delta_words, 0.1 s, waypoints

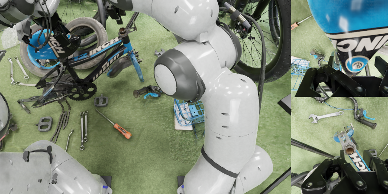R -99 484 704, 18 98 7, -20 10 -98, 48. L -309 538 627, 28 94 18, -41 -5 91, 89. Camera 908, 0 84 54, 100 0 0

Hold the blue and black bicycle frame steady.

R left 15 down 11 away 4 tipnear 1 ccw 4 open 1 L right 0 tipaway 0
